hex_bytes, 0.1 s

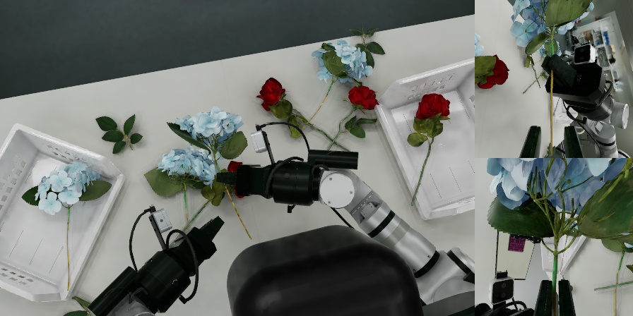R -29 913 225, -95 26 14, 29 92 27, 4. L -47 900 122, 62 29 73, 40 -92 3, 21. Camera 1158, 0 96 28, 100 0 0

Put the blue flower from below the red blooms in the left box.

800800800800800800FFF7FA7E68A7800800800BEF
